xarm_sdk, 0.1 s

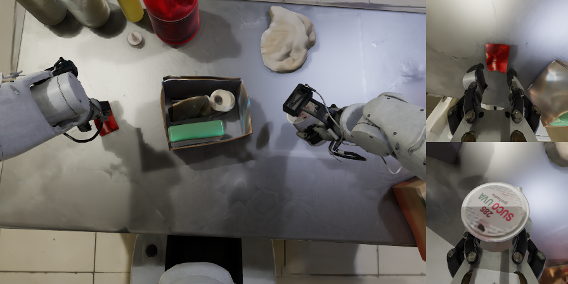R 423 -256 73, 14 28 -95, 81 -58 -5, 67. L 431 285 65, 8 4 -100, 43 -90 0, 45. Camera 299 2 861, 9 -2 -100, 2 -100 2
right.set_servo_cartesian([422.9, -256.2, 73.0, -176.9, -17.8, 53.4])
right.set_gripper_position(476)
left.set_servo_cartesian([431.4, 285.5, 64.9, -179.7, -5.1, 25.2])
left.set_gripper_position(320)

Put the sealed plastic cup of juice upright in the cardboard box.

right.set_servo_cartesian([420.3, -254.3, 77.0, -176.7, -25.6, 53.9])
right.set_gripper_position(187)
left.set_servo_cartesian([431.6, 285.6, 65.0, -179.7, -5.1, 25.1])
left.set_gripper_position(325)
